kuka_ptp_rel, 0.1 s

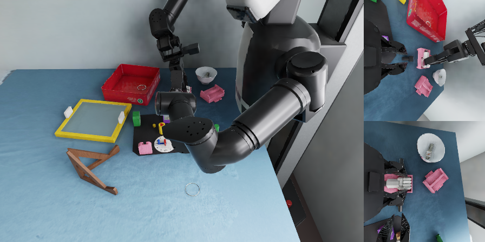R joints -130 -42 158 -105 -2 -46 47, 283 -259 52, -34 2 -94, 9 100 -1, 46. L joints 105 145 83 -115 59 29 -13, 319 -141 47, -7 -78 -62, -100 9 0, 24. Camera 315 703 724, -1 -73 -68, -100 1 0

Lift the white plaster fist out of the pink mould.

R: PTP_REL {A1 -0.51, A2 -0.03, A3 0.13, A4 -0.20, A5 -0.30, A6 -0.14, A7 0.26}
R: GRIP(0.0)
